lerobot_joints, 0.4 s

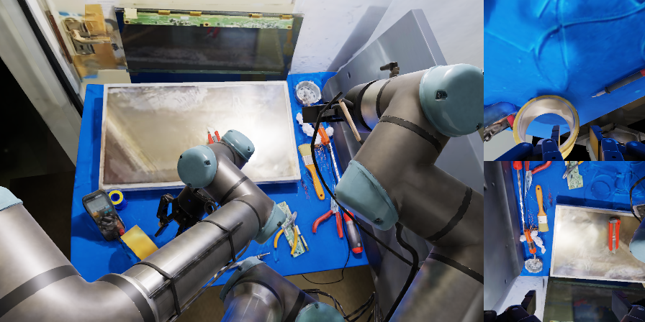R joints 44 -126 111 -96 -69 -42, 382 -284 412, 49 2 -87, -1 100 1, 87. L joints 34 -76 114 -80 -90 -180, 267 64 80, -42 61 -67, -82 -57 0, 38. Camera 77 6 975, 37 -17 -91, -19 -98 10
{"right_j1.pos": 44.5, "right_j2.pos": -125.7, "right_j3.pos": 110.6, "right_j4.pos": -95.9, "right_j5.pos": -69.1, "right_j6.pos": -41.9, "right_grip.pos": 100, "left_j1.pos": 34.5, "left_j2.pos": -76.0, "left_j3.pos": 114.1, "left_j4.pos": -80.3, "left_j5.pos": -90.4, "left_j6.pos": -180.1, "left_grip.pos": 43}

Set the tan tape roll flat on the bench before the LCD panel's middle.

{"right_j1.pos": 44.5, "right_j2.pos": -125.7, "right_j3.pos": 110.6, "right_j4.pos": -95.9, "right_j5.pos": -69.1, "right_j6.pos": -41.9, "right_grip.pos": 100, "left_j1.pos": 34.3, "left_j2.pos": -76.1, "left_j3.pos": 116.0, "left_j4.pos": -82.1, "left_j5.pos": -90.6, "left_j6.pos": -180.3, "left_grip.pos": 44}
